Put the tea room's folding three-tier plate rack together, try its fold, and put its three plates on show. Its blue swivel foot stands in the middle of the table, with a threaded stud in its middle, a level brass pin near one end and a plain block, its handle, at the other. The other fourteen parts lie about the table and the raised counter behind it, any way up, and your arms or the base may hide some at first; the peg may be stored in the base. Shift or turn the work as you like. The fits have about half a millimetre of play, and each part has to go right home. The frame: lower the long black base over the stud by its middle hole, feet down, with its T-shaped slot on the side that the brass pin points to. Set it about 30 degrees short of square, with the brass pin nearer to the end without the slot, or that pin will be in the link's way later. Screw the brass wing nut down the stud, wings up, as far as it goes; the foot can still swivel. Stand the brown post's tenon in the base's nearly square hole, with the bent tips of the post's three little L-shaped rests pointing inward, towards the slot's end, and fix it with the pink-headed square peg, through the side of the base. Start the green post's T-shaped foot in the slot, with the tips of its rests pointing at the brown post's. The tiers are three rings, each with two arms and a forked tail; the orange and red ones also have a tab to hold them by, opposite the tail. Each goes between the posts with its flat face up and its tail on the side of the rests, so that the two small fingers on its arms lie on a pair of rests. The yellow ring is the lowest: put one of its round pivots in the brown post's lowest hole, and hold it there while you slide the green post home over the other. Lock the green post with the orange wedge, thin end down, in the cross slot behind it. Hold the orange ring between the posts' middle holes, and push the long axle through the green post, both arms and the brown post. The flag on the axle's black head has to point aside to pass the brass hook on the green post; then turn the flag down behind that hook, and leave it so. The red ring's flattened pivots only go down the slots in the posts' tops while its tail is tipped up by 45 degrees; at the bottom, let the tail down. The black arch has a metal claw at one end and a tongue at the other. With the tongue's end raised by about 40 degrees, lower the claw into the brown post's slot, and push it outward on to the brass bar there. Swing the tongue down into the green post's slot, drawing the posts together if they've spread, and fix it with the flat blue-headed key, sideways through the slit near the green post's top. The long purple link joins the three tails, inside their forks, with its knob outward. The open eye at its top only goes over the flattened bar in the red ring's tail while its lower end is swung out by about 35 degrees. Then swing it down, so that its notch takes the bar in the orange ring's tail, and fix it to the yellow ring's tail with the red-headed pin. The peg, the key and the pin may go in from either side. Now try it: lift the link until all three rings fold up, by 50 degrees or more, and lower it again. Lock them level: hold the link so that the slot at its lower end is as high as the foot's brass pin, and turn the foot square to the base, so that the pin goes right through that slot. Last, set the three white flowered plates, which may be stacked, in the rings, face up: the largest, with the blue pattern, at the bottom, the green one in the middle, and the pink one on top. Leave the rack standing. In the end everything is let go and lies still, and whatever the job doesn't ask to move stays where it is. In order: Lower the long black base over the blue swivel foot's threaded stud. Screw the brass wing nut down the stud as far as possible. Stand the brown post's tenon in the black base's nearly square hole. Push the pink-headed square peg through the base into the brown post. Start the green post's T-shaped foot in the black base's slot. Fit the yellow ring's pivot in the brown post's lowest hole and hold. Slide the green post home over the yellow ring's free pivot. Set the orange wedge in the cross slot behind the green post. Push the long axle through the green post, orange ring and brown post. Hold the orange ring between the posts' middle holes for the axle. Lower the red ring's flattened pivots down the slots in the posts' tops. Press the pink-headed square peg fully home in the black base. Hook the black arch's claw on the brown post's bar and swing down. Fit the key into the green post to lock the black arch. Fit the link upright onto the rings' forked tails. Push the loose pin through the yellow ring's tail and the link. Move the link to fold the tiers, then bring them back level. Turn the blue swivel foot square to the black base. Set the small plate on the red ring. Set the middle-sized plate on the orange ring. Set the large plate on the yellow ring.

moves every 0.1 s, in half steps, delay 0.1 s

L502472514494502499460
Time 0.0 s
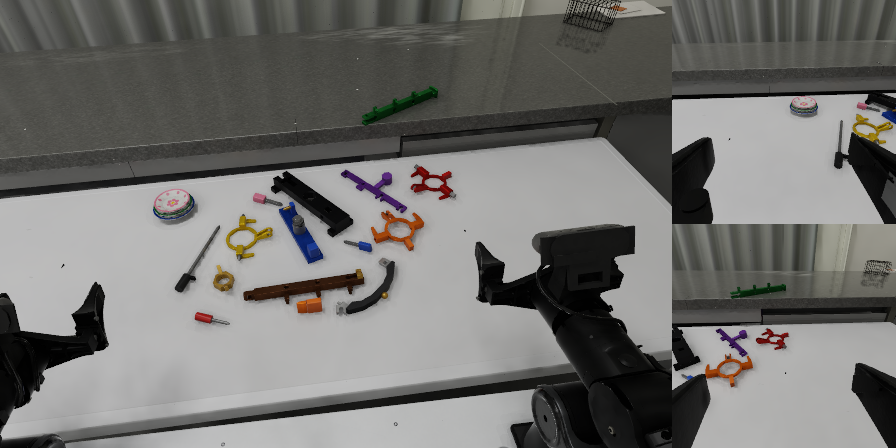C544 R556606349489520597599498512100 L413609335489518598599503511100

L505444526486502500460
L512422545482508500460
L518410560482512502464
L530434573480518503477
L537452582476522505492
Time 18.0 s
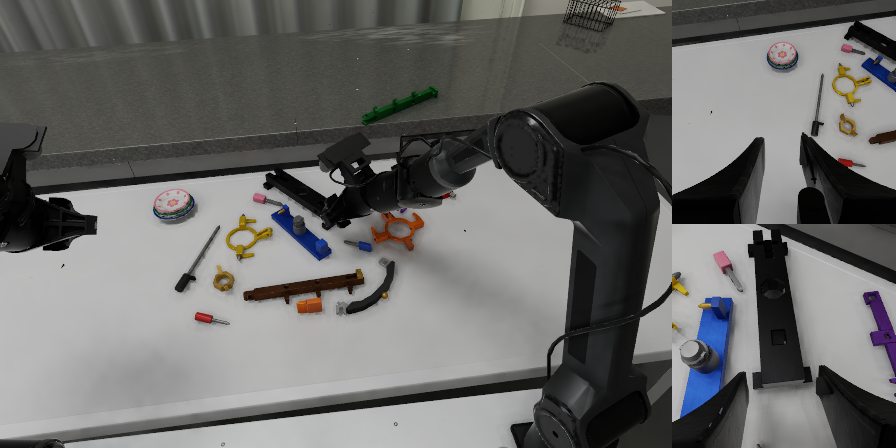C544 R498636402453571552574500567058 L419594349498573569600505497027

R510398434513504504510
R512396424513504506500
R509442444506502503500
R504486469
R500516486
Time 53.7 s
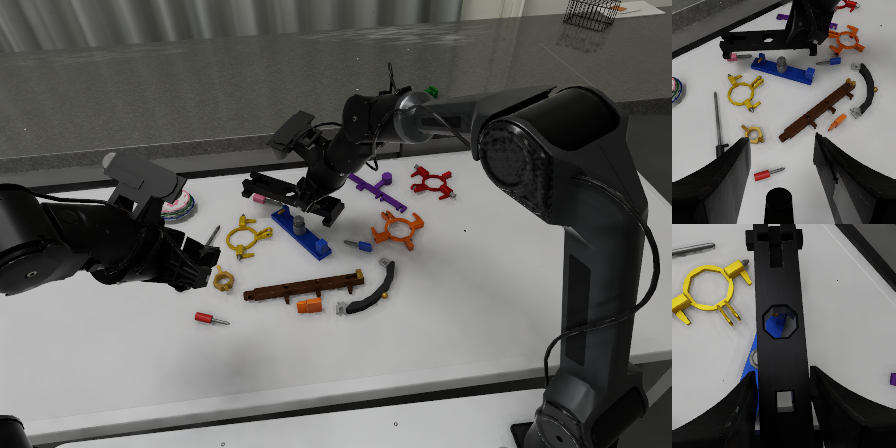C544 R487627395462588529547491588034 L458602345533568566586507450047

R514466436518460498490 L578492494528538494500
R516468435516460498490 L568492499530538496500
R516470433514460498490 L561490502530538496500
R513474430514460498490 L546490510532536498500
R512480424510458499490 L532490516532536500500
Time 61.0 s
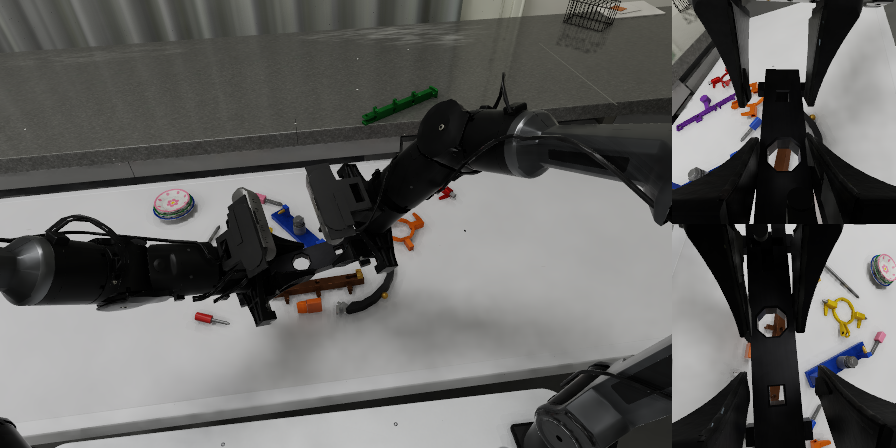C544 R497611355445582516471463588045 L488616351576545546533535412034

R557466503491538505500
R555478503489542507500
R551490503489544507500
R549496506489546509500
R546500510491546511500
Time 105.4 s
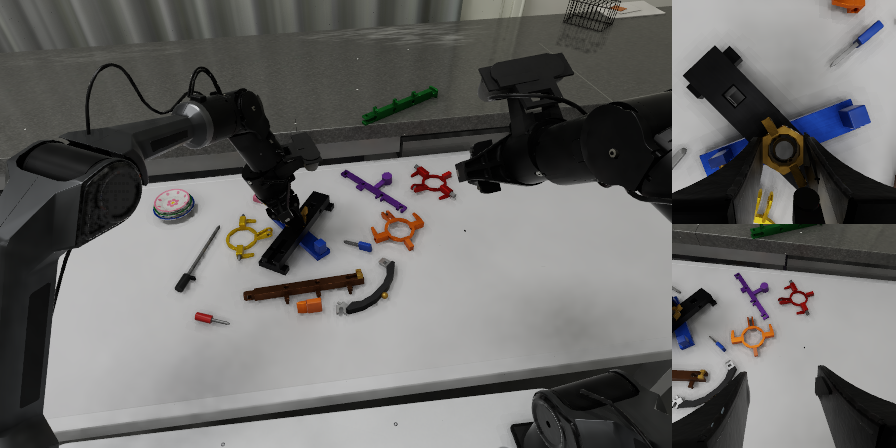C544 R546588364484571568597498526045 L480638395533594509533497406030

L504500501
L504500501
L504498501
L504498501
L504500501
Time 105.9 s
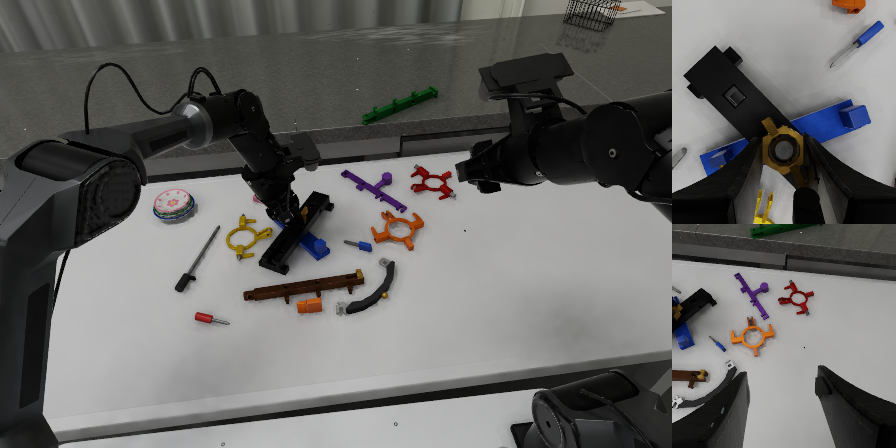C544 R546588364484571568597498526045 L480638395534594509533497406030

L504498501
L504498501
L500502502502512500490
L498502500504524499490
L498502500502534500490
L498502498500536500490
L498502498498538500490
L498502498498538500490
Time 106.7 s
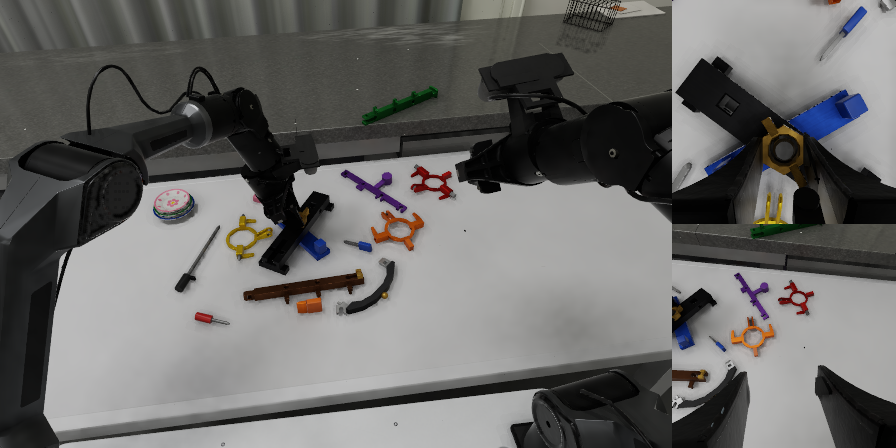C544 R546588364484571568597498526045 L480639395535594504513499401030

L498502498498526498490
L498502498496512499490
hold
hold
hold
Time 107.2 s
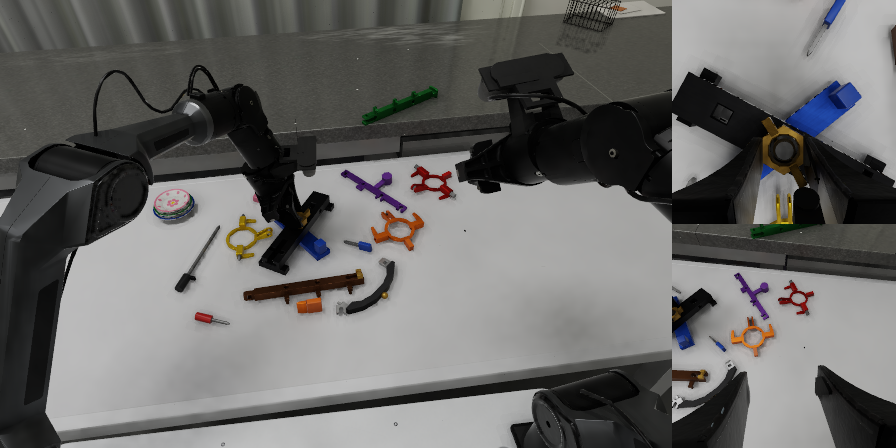C544 R546588364484571568597498526045 L480639395536593500503499400030

hold
hold
hold
hold
hold
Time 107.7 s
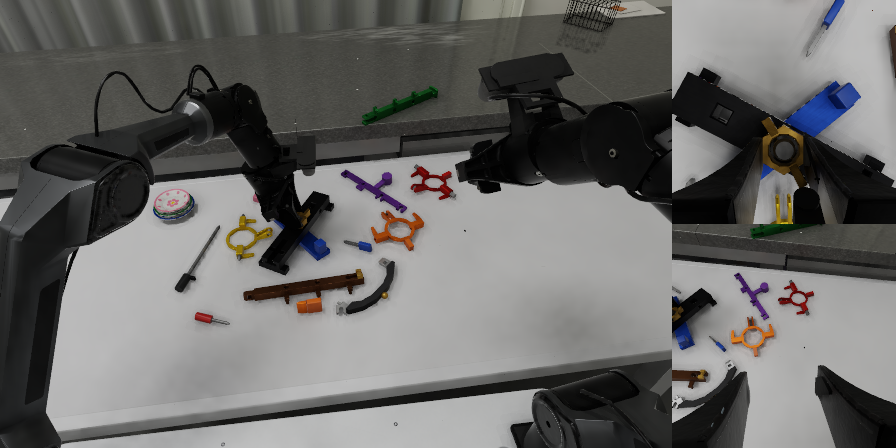C544 R546588364484571568597498526045 L480639395536593499503498400030

hold
L498500498500502500514
L498500498500500500508
L498500500500500500506
L504488499
L504488499
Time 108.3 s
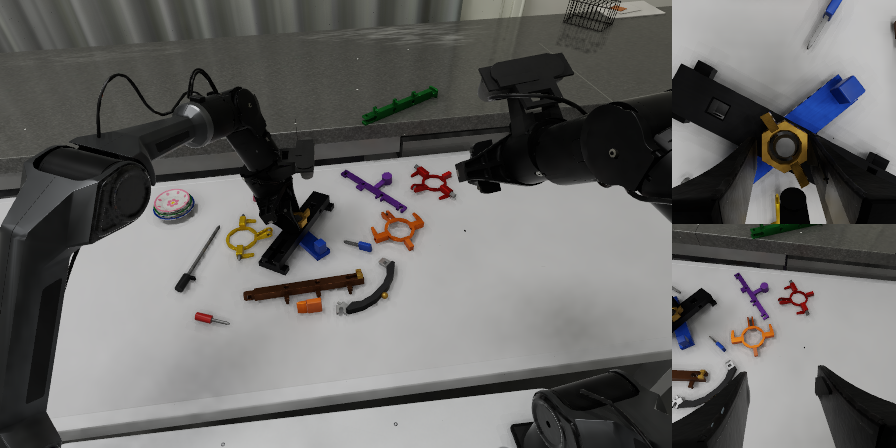C544 R546588364484571568597498526045 L479640395536593498503497400038

L504488499
L504490499
L504490499
L501476504506500499500
L495462511508498499500
L488446520512492498500
L483434526514486498500
L483448524512474500500
L488464518511462505500
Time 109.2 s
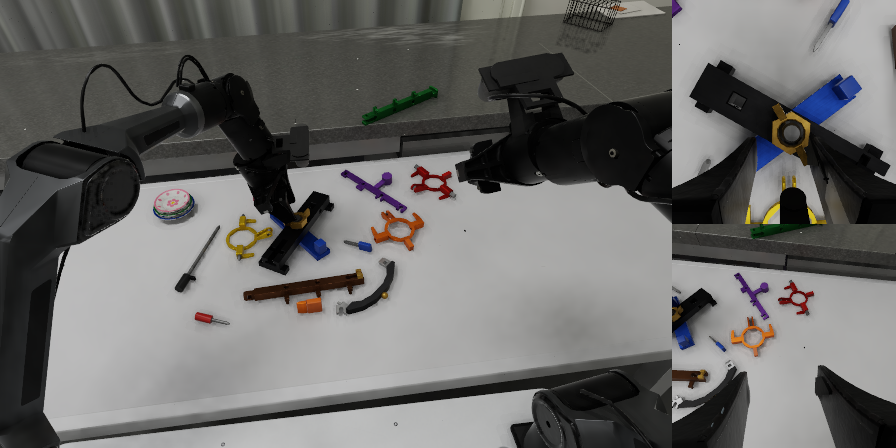C544 R546588364484571568597498526045 L477634397535594504507502400038

L491484511507454507500
L493494509507452507500
L499496508509452505500
L501494510511452505500
L504492514514452502500
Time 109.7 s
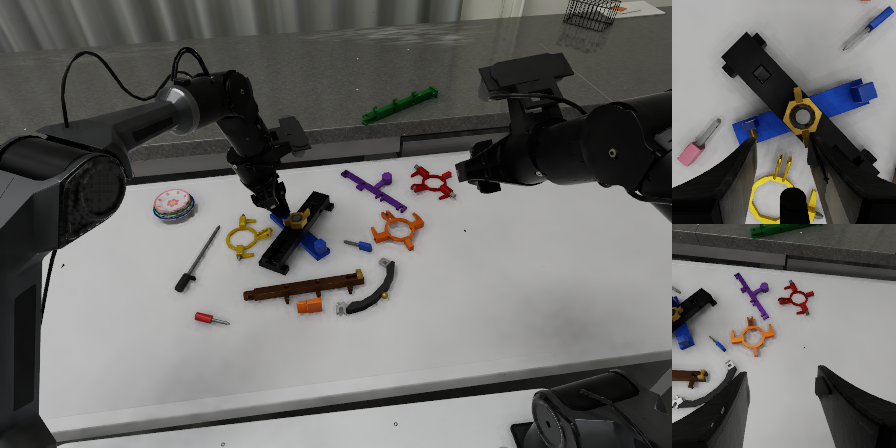C544 R546588364484571568597498526045 L474631397526595515537505407038

L504490514516452500500
L508490513518454498500
L510488513520454495500
L514488512519454493500
L516488512519454491500
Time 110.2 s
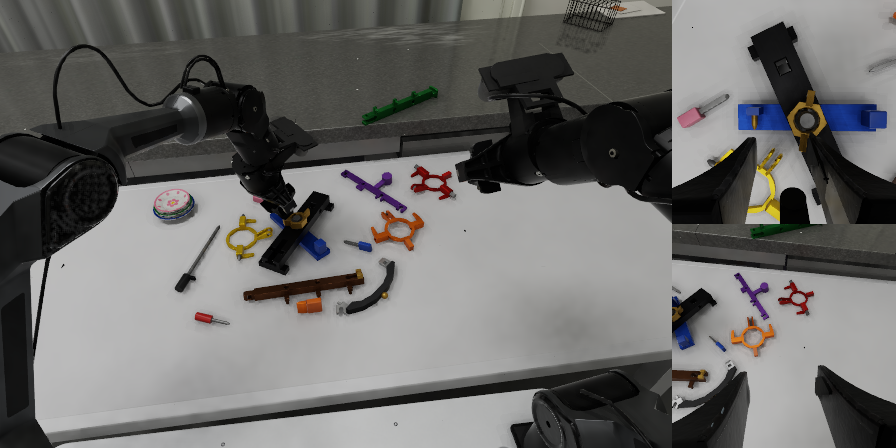C544 R546588364484571568597498526045 L474631395516594529569510428038

L518488512517454490500
L520488512517454490500
L521488509515456490500
L521488509515456490500
L521490509513456492500
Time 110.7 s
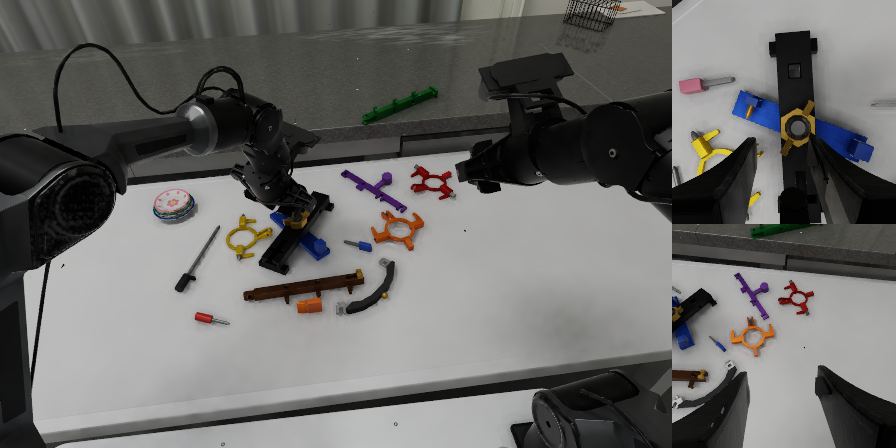C544 R546588364484571568597498526045 L477631393509592537590509457038

L521490509513456492500
L517492508513458494500
L513494508512456496500
L509494509510456501500
L506496511510456503500
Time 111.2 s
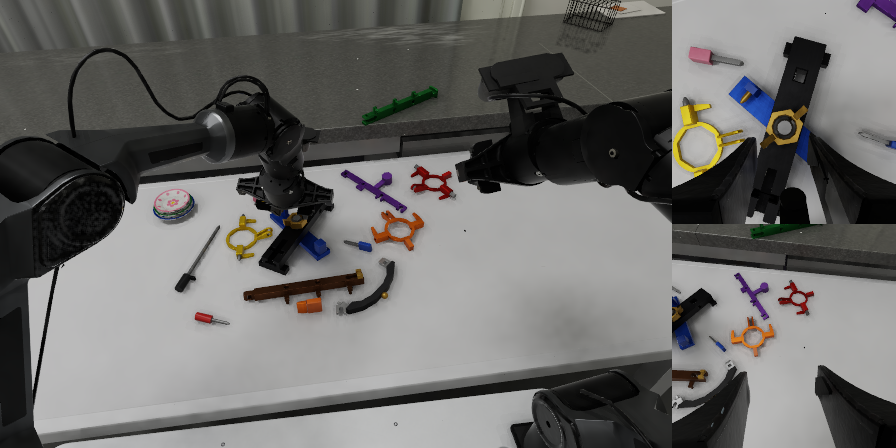C544 R546588364484571568597498526045 L480630391500591542599505491038

L502496512511456505500
L500494512513456506500
L498492514517456506500
L496490515519458508500
L494490517521458507500
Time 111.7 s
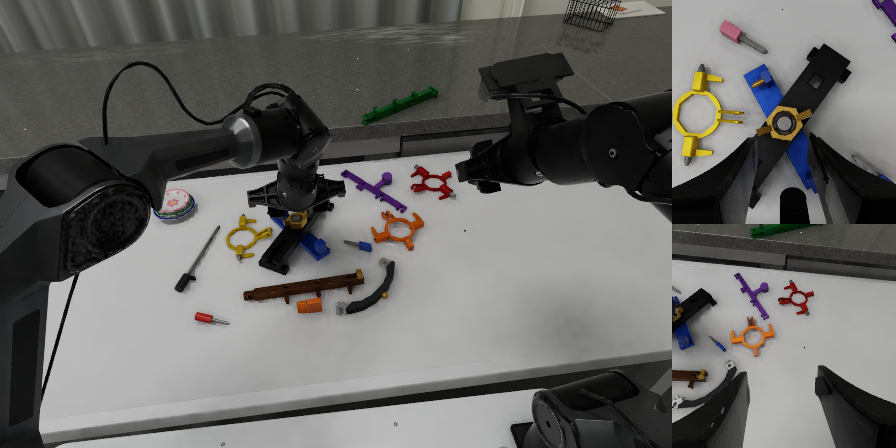C544 R546588364484571568597498526045 L482630390487589544598504521038

L494488519523458507500
L492494519525458507500
L492498519527458507500
L490496519521474509500
L490492519515488510500
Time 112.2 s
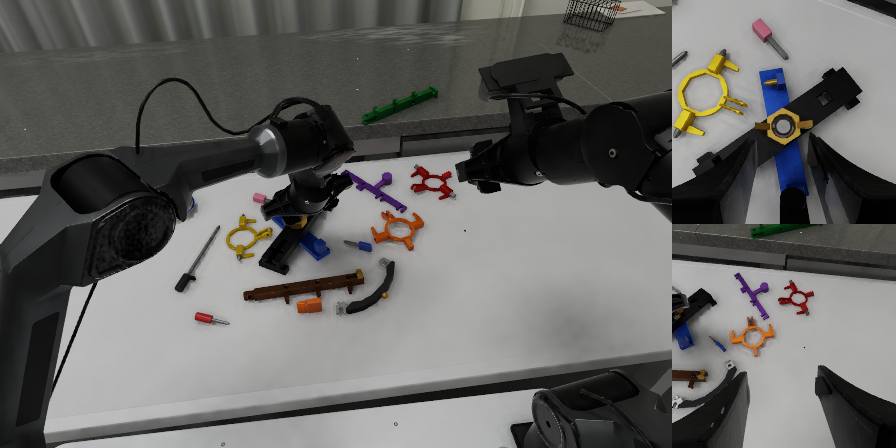C544 R546588364484571568597498526045 L483631390474585547586498550038

L488488520511498511500
L488488518511502511500
L488488518510502513500
L488488518510504513500
L490490513507504511500
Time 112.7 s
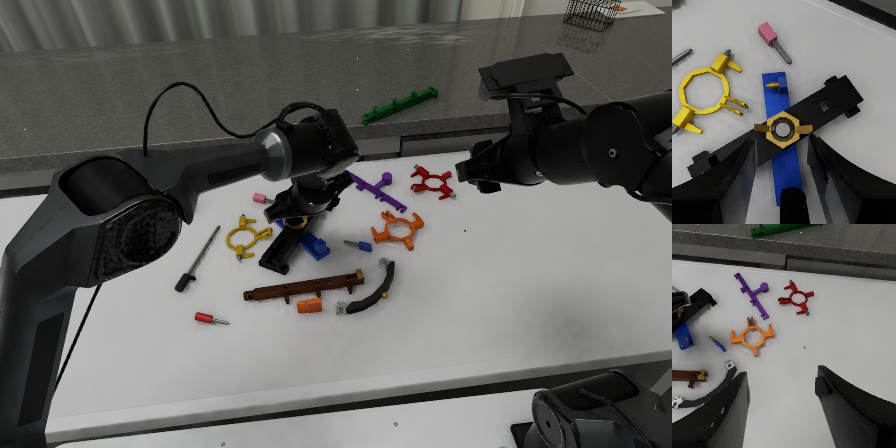C544 R546588364484571568597498526045 L482630392471582549585498553038

L493494511505502507500
L497496506
L498498502
hold
hold
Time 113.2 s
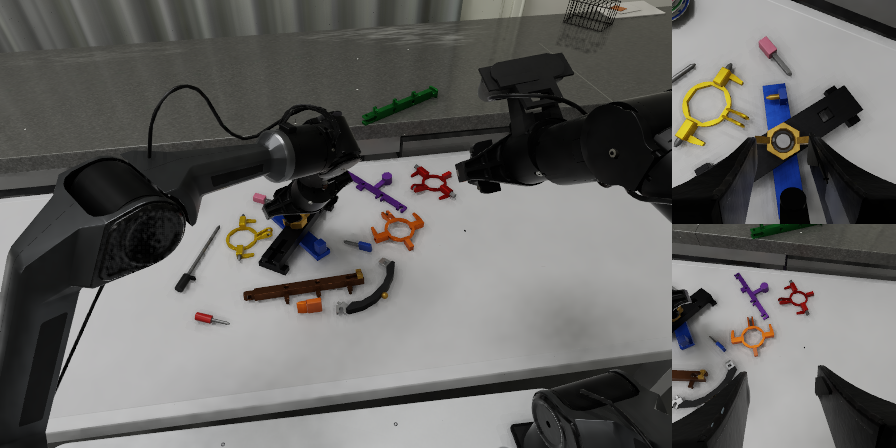C544 R546588364484571568597498526045 L482630393469580551585499553038

hold
L495512509500500500526
L494522515500500500526
L492530519500500500513
L494530519
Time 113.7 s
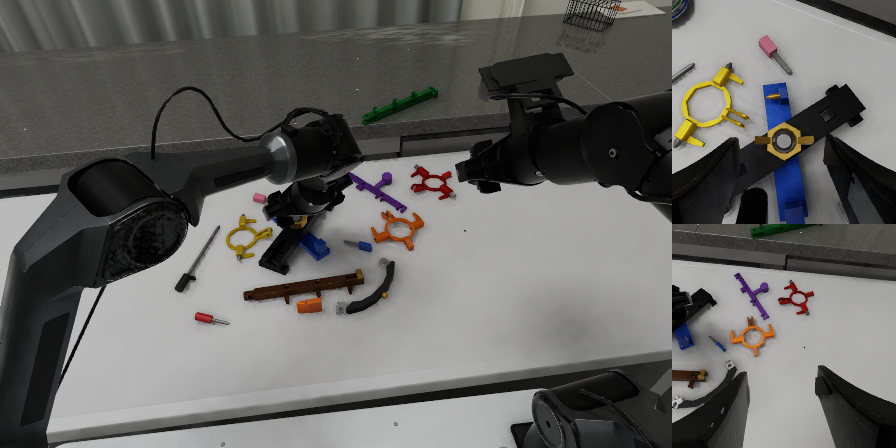C544 R546588364484571568597498526045 L481631393468580551585501552063

L492524519
L494520517
L494520515
L494520513
L494520513
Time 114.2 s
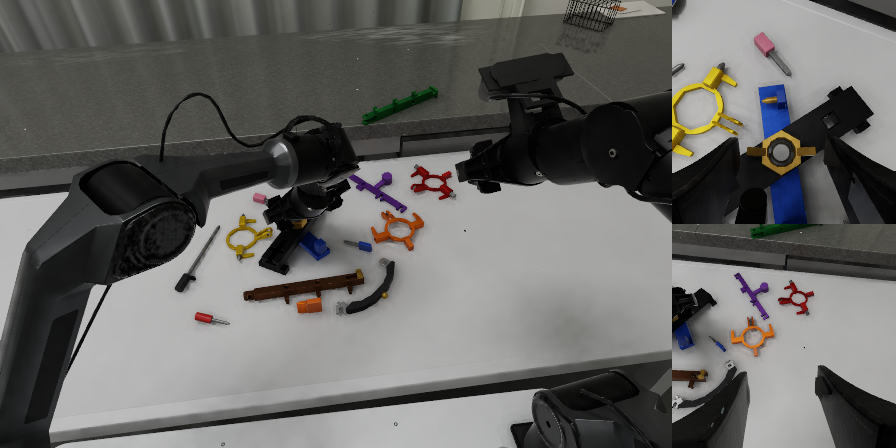C544 R546588364484571568597498526045 L481635396469580551585500552063

L493518511
L495514509
L495508507
L497506504
L497506504
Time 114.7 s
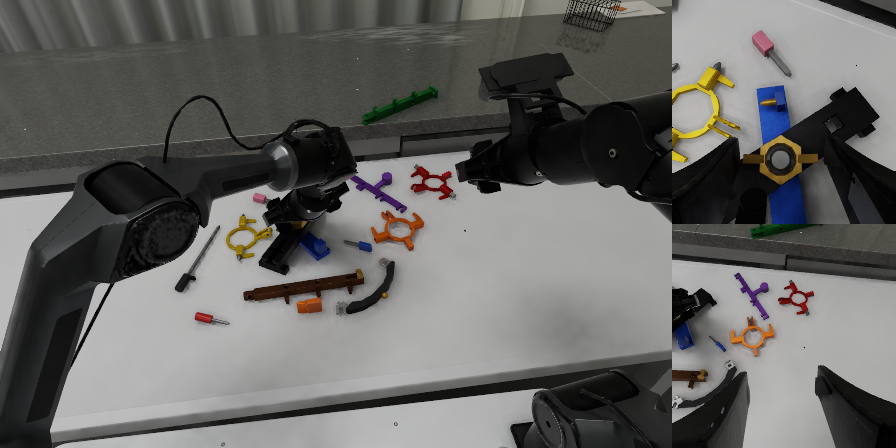C544 R546588364484571568597498526045 L480637397468580551585500552063

L497504504
L496504502
hold
hold
hold
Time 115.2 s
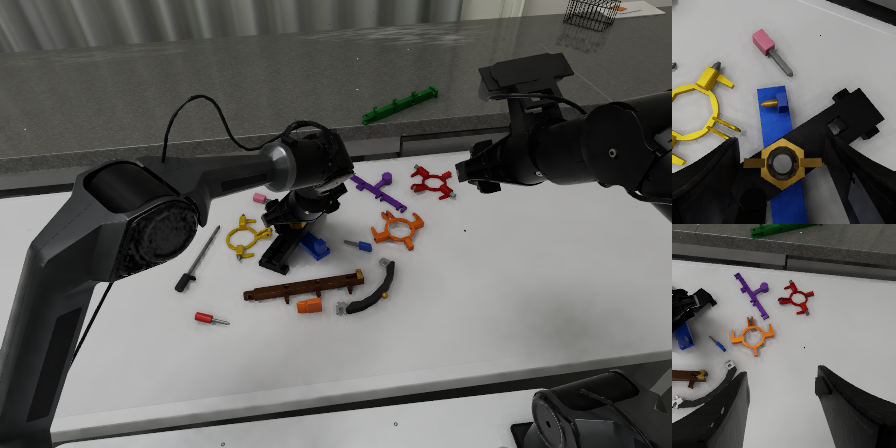C544 R546588364484571568597498526045 L479638397469580551585500552063

hold
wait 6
L502498502500500500460
L500498502500498500460
L500498502500500500460
L502498502500500500460
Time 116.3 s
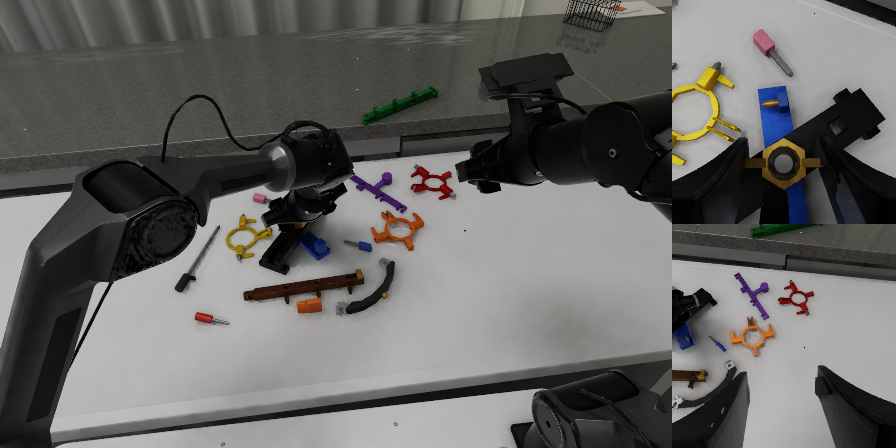C544 R546588364484571568597498526045 L479638397469580551585500552050

L502498502500500500460
hold
hold
hold
hold
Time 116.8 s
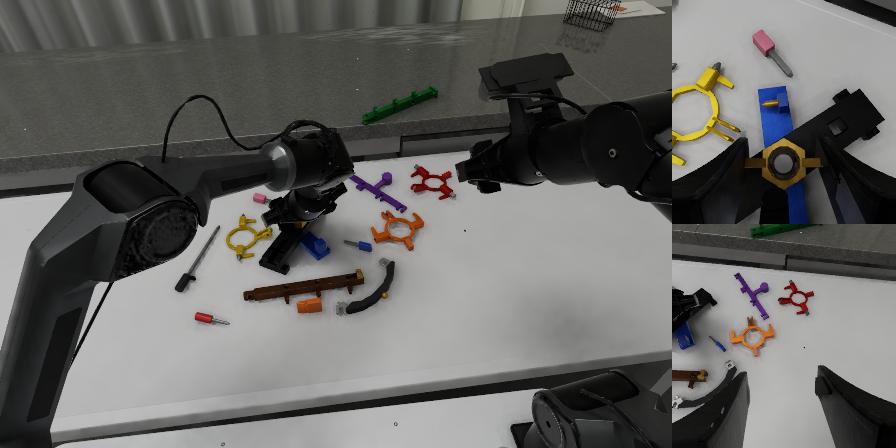C544 R546588364484571568597498526045 L479638397469580551585500552050

L502500500502516500490
L502502502502532502490
L502502502502546502490
L504502501502550502490
L506502501502552500490
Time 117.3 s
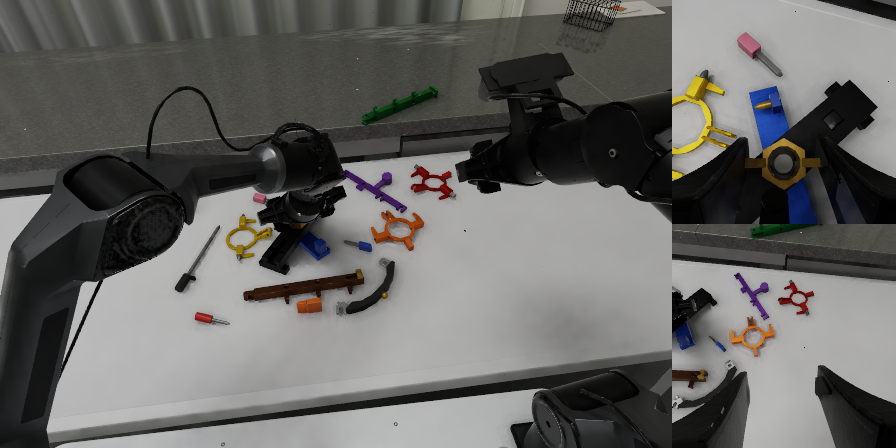C544 R546588364484571568597498526045 L480638397479580556594500535050

L506502501502552500490
L506502501502552500490
L506502499500552500490
L504502499500552500490
L504502499500550498490
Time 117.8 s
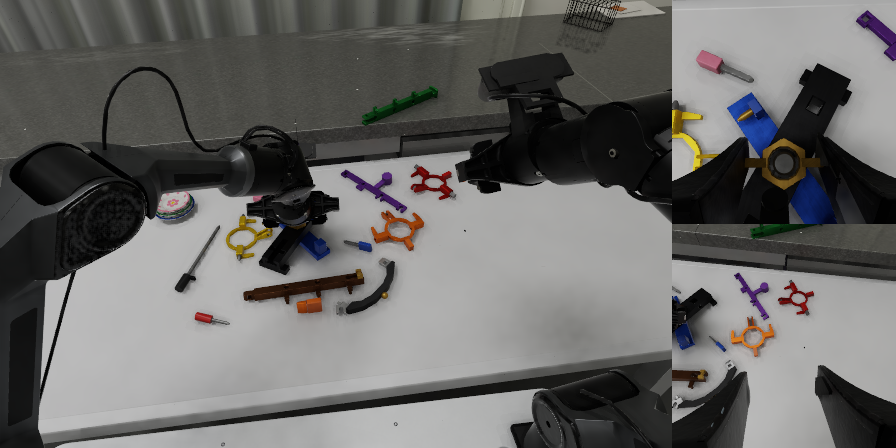C544 R546588364484571568597498526045 L480638397498580560600501503050

L506502499502550498490
L506502499501548496490
L506502499501548496490
L506500501501548494490
L506500501501548494490
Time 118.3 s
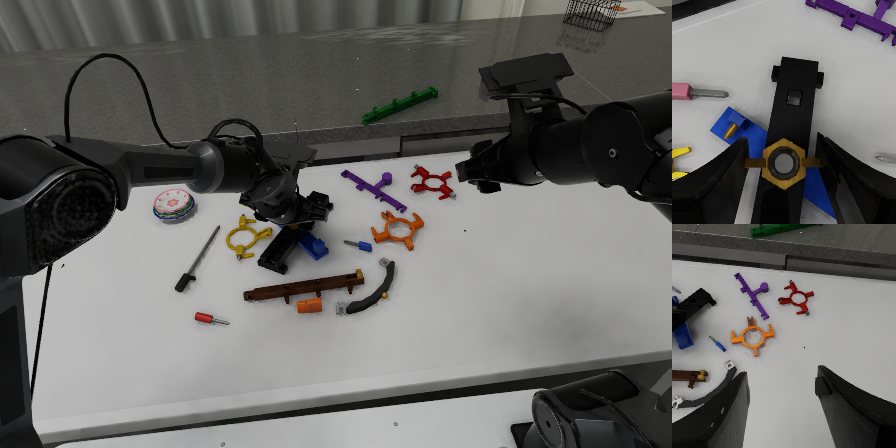C544 R546588364484571568597498526045 L481638397518581556594502467050

L508500501503546494490
L508500501503546494490
L508502501503544492490
L510502499501542492490
L510500501501542492490
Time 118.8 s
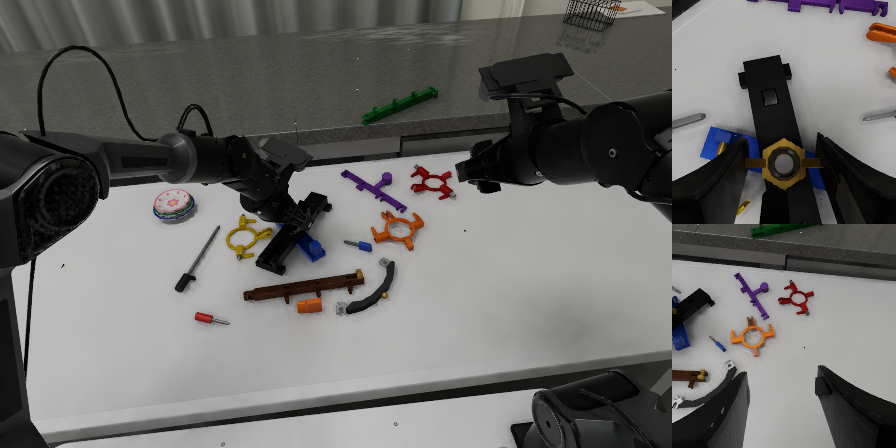C544 R546588364484571568597498526045 L481639396539582543573501431050

L512500500501542492490
L514500500499542492490
L514500498499540490490
L514500498497540490490
L514500500497524490490
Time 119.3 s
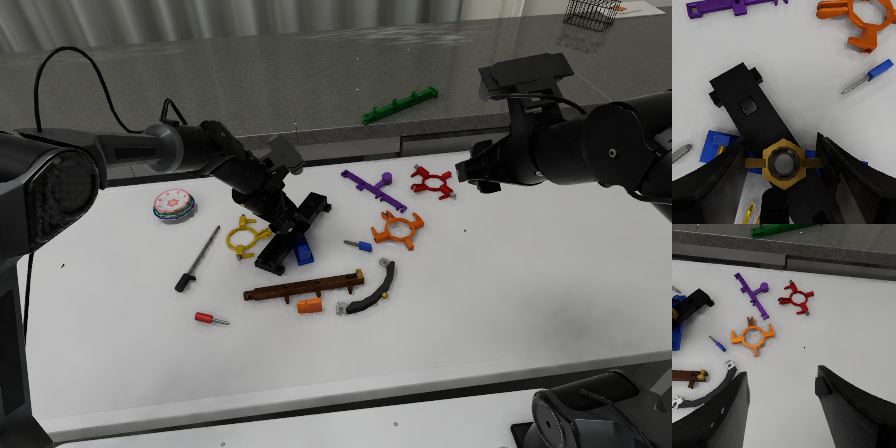C544 R546588364484571568597498526045 L481639396550582528547502412050

L512500500494508489490
L512500502494496489490
L512500502494492489490
L512500502496490488490
L512500502496490488490
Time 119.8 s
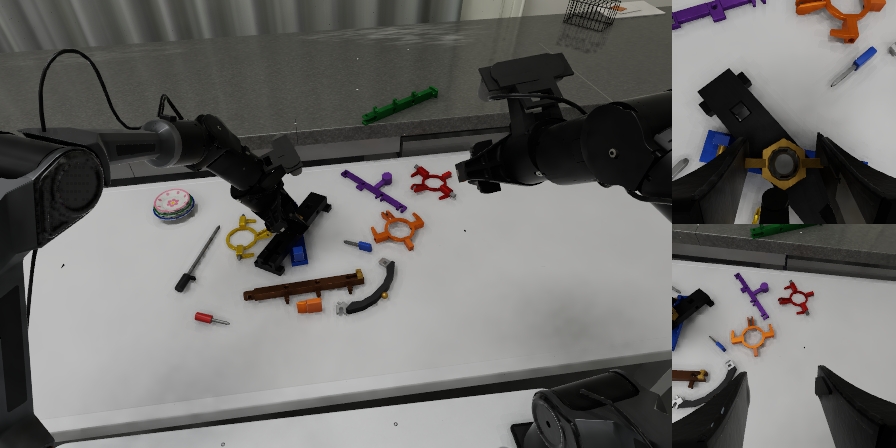C544 R546588364484571568597498526045 L481639395553582522537501407050

L512500502496490488490
L512500502497492490490
L508500503497494494490
L506500503
L504498501
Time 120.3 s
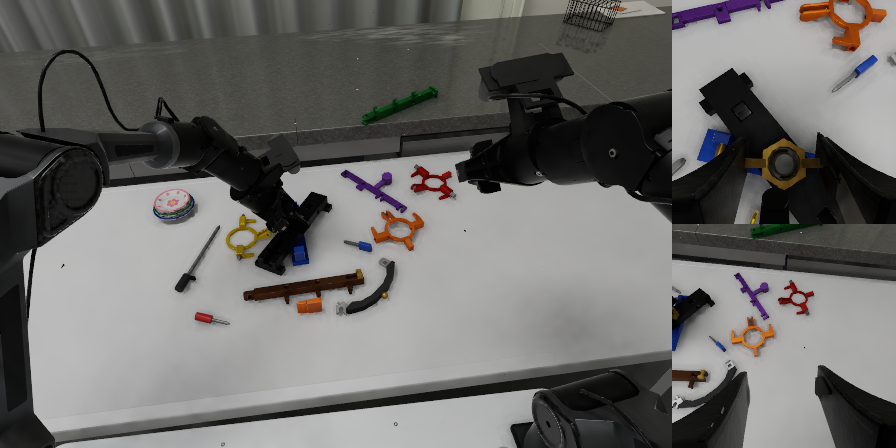C544 R546588364484571568597498526045 L482639396556580523540498408050

L504500501
hold
hold
hold
hold
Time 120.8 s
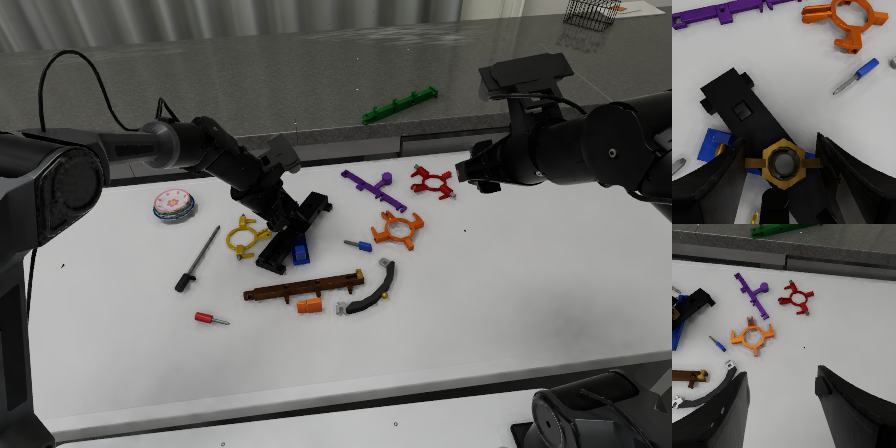C544 R546588364484571568597498526045 L482639396556580523541498409050

L502500500500500500514
L502500500500502500508
L502500500500502500505
L500496498
L498494498
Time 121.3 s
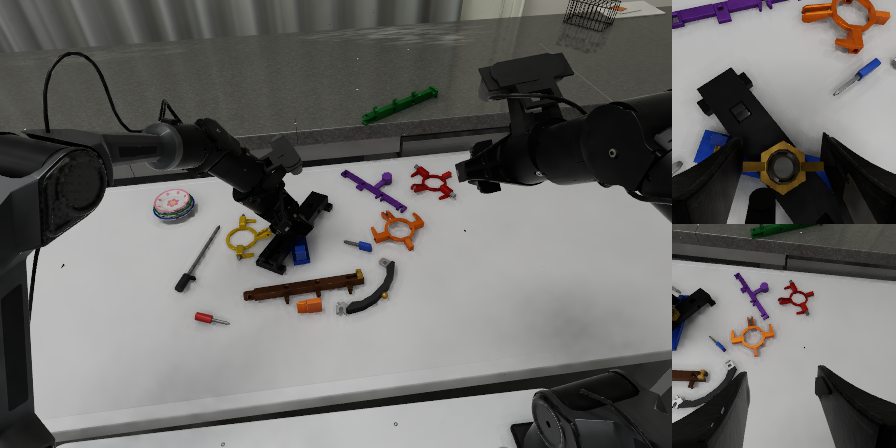C544 R546588364484571568597498526045 L482639396556580523541498409058

L498494498
L498494498
L498494498
L498494498
L490484497
L483474494
L474460483
L464454472499504504500
L481468450492514515500
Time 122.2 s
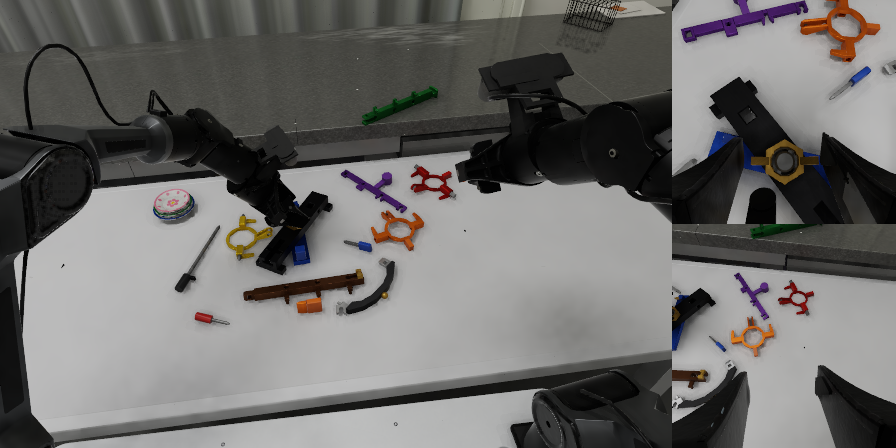C544 R546588364484571568597498526045 L480632395557579525540500408058

L500486436489522522500
L507502447488518520500
L512506450491518521500
L508506457493518521500
L507504459493516523500
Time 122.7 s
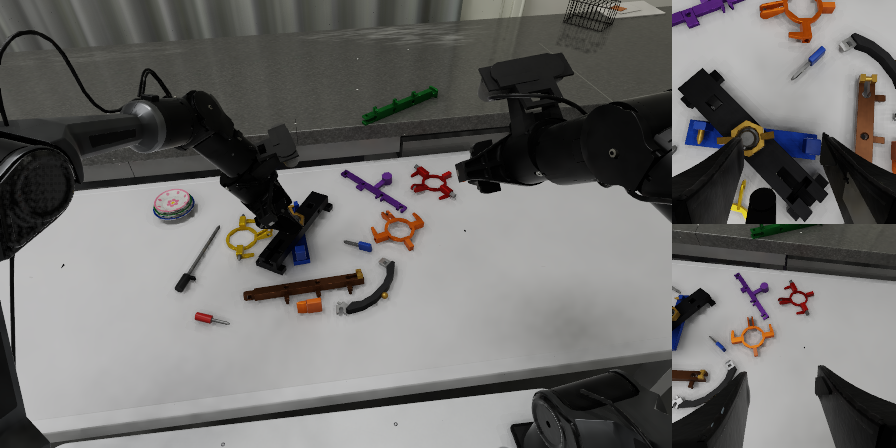C544 R546588364484571568597498526045 L480629386550586513529498404058

L504506471494512517500
L500514482496506513500
L496522488497504510500
L496526488499504510500
L498530488497504510500
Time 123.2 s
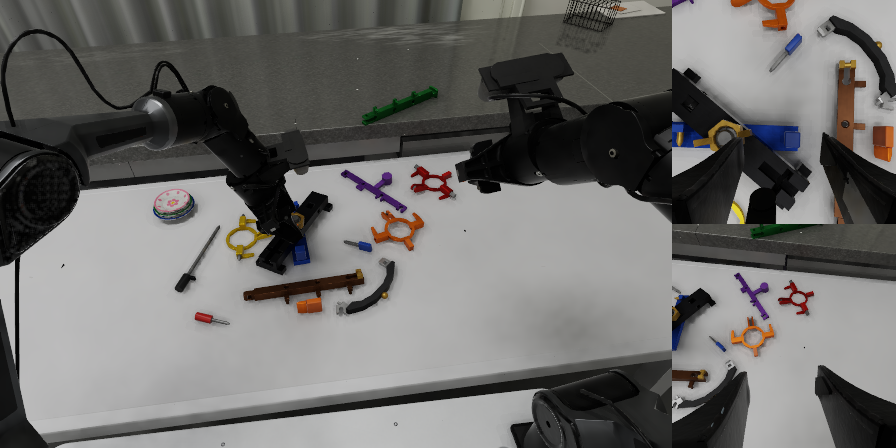C544 R546588364484571568597498526045 L481629381543590509522499402058

L496534488497504510500
L496536488497502510500
L494538489497502510500
L495534493497500508500
L494528497499500506500
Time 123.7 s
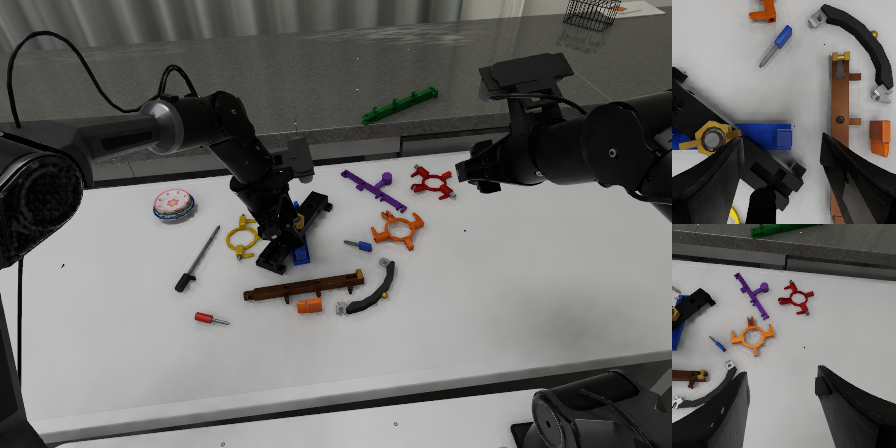C544 R546588364484571568597498526045 L482631379540592507518499402058

L494526499499498506500
L494526499499498506500
L496524501499498506500
L496520501
L498514500
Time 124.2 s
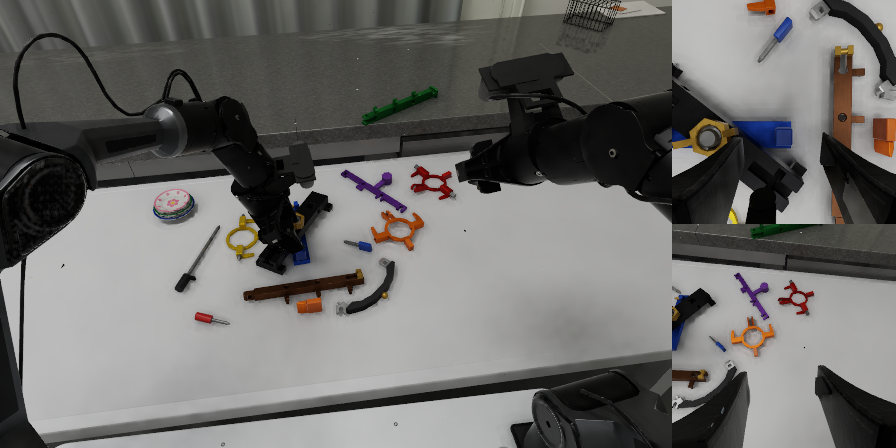C544 R546588364484571568597498526045 L481633379538592507519500402058

L498506500
hold
hold
hold
L506514499500500500467
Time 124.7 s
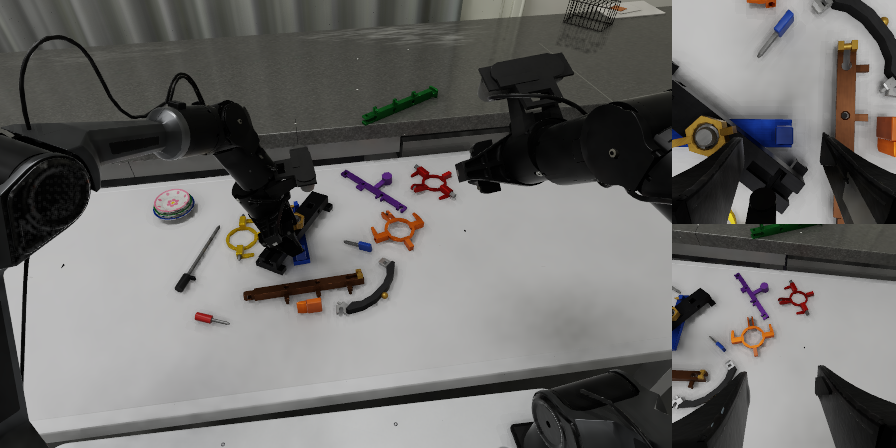C544 R546588364484571568597498526045 L481634379537593507519500402058

L510524501500500500467
L510530503500500500482
L510528503
L510520501
L510516501
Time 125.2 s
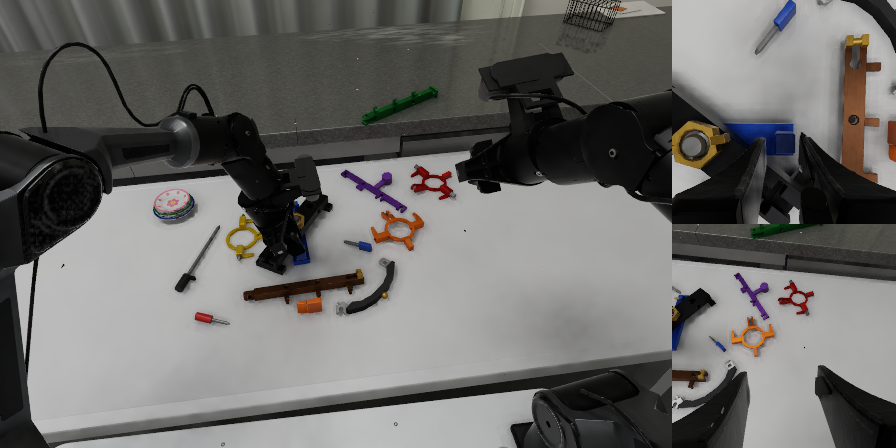C544 R546588364484571568597498526045 L482639379536593507520500402025

L510514501
L510514501500502500500
L510514501
L510508501
L506502503
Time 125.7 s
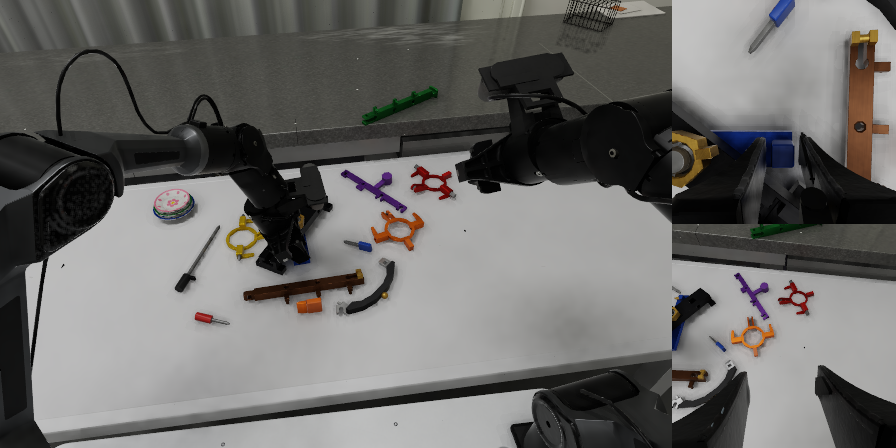C544 R546588364484571568597498526045 L483643379535593506519499402025

L504496503
L502494504
L502494504
L504494503
L502494504
L502494504
L502494504
L502496502
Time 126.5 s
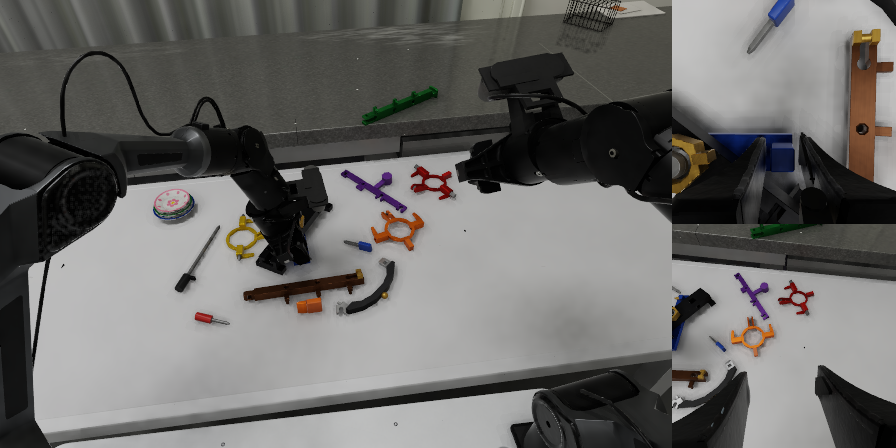C544 R546588364484571568597498526045 L484643379535593506519500402025

hold
hold
L500498502500500500474
L500498502500500500474
L500498500500500500485
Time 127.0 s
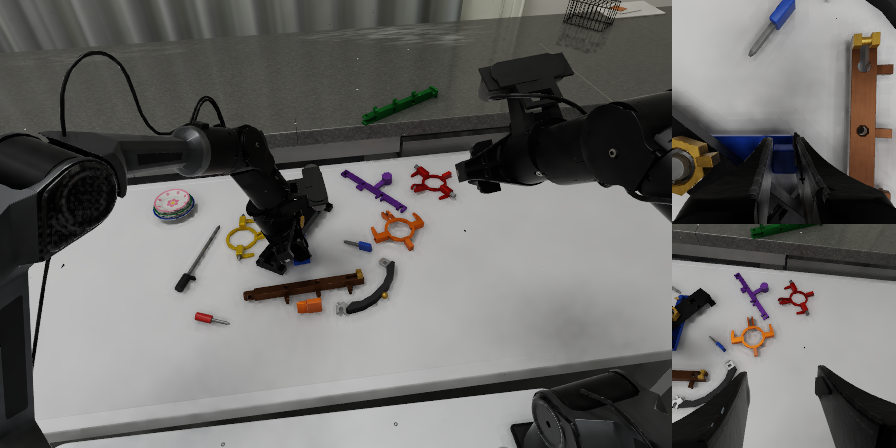C544 R546588364484571568597498526045 L484643379536593506519500402016

L500498500500500500484
L500498500500500500484
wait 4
L502498502500494500490
L506500503500488500490
L508500503500484500490
L511500505500480500490
L509500507500480500490
L509500507500478500490
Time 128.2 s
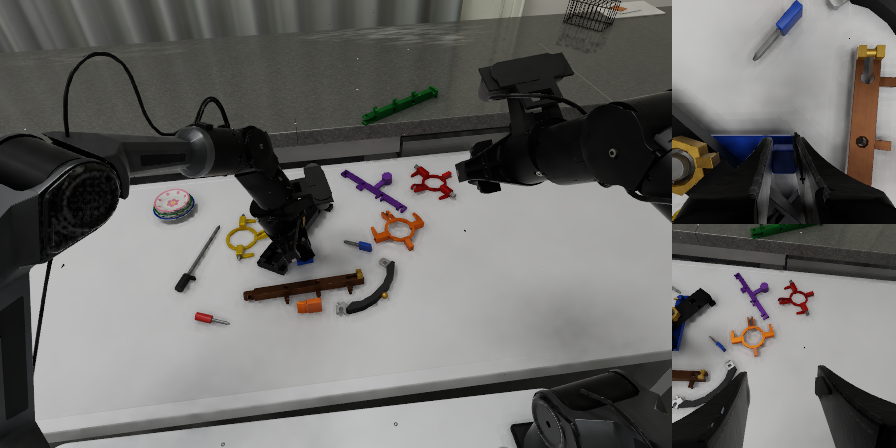C544 R546588364484571568597498526045 L485643380535593509525499403016

L507500507500478500490
L505500507500476500490
L505500507500476500490
L503500510500476500490
L504500512500476500490
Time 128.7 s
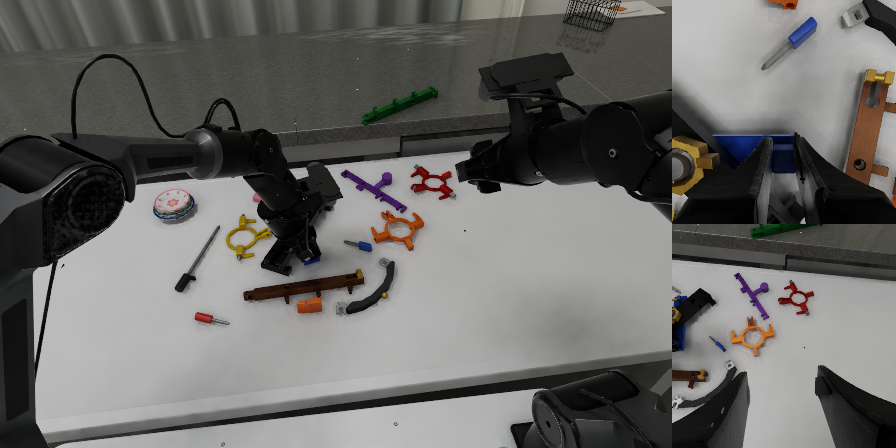C544 R546588364484571568597498526045 L488643380534593513537499407016

L504500512500476500490
L504502512502476500490
L502502512502476500490
L500502514502476500490
L500500514500476500490
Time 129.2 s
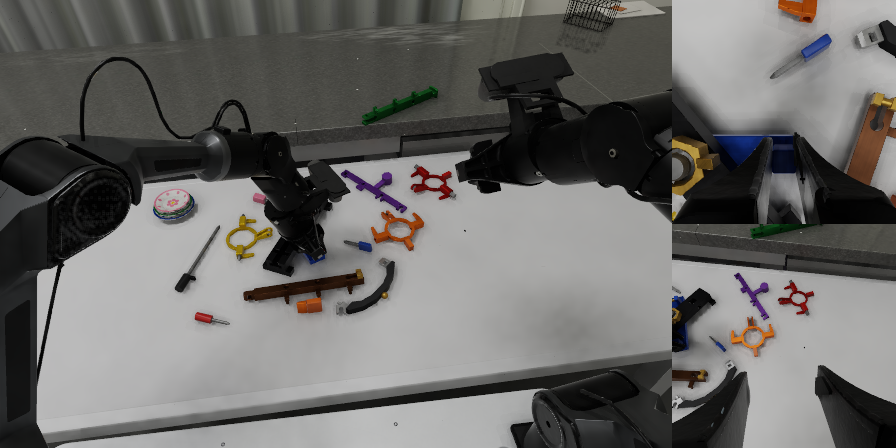C544 R546588364484571568597498526045 L490643381532593517549499413016

L500500512502482500490
L497500510502488502490
L495502509502492502490
L493502509502494500490
L493500509
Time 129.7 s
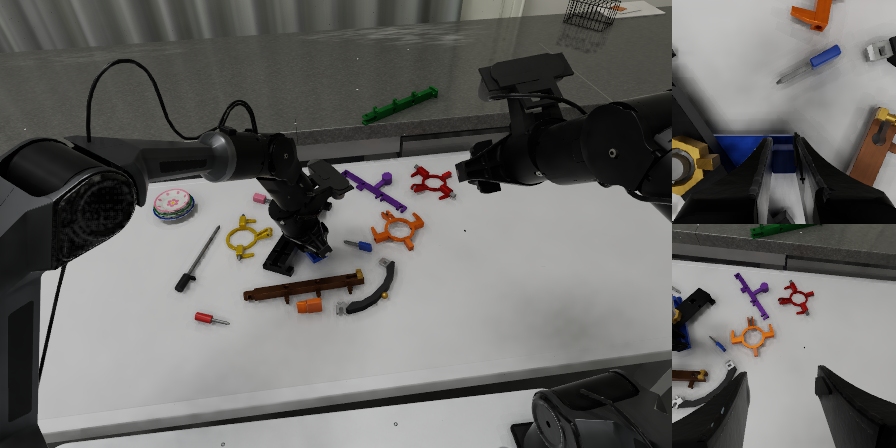C544 R546588364484571568597498526045 L491643382530593519555499416016

L493500507
L495500505
L497502504
L495502505
L494500503
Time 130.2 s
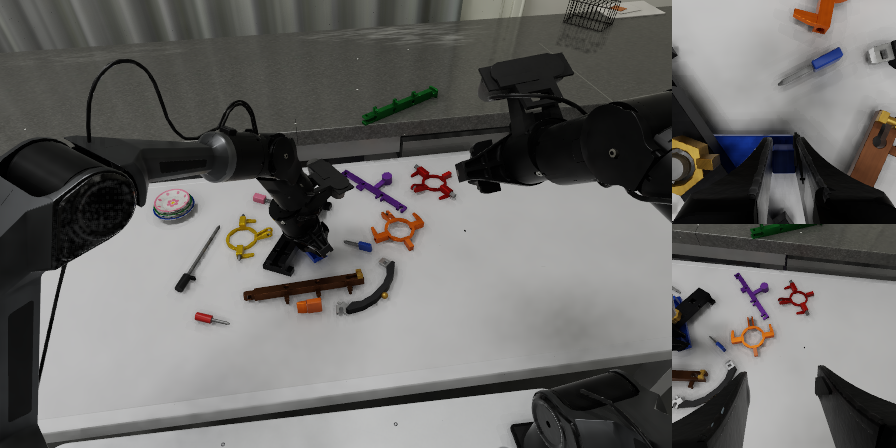C544 R546588364484571568597498526045 L491643382531593520556499417016

L496500502
L496500502
L496500501
hold
hold
hold
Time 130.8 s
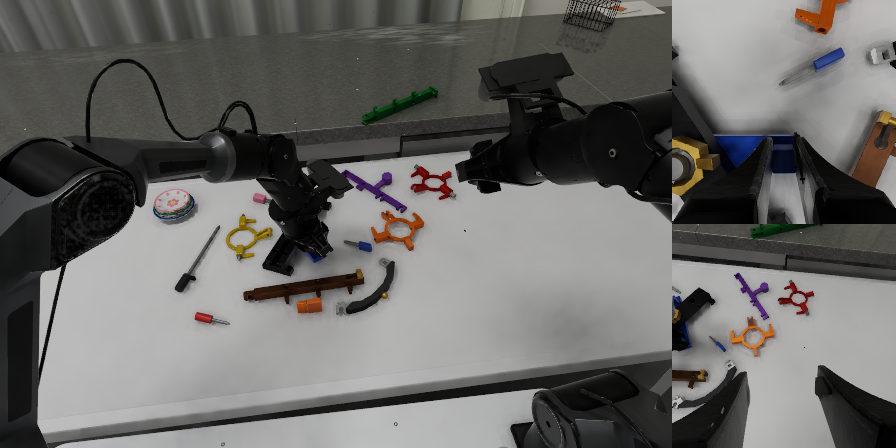C544 R546588364484571568597498526045 L491643382531593520557499418016

hold
R491528505500490498483 L498500500500500502514
R481556511501480496483 L498500500500500502512
R474580516501474494492 L498500500500500502509
R473586524503478496500 L506500497
R476582531506484497500 L507500495
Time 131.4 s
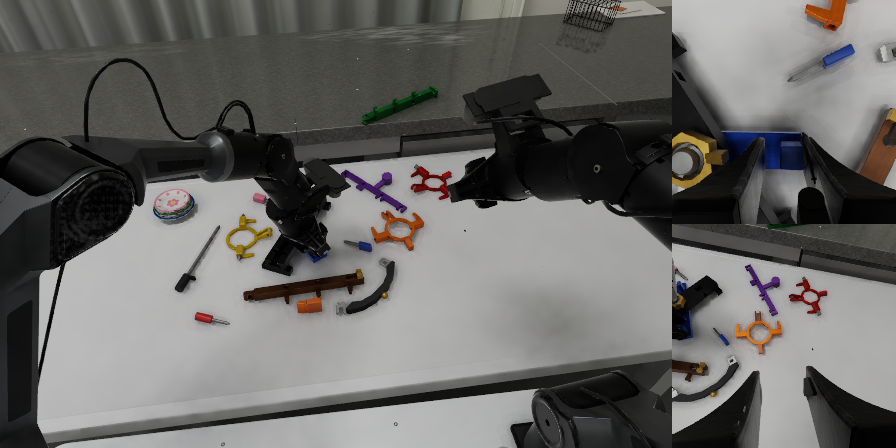C544 R542599366477572566592494538028 L489643383529593521558500418027

R478580535508490499500 L505500495
R485554526506494501500 L504500498
R477550527506498501500 L504500498
R468552532508500503500 L504500498
R462562537508502503500 L504500498
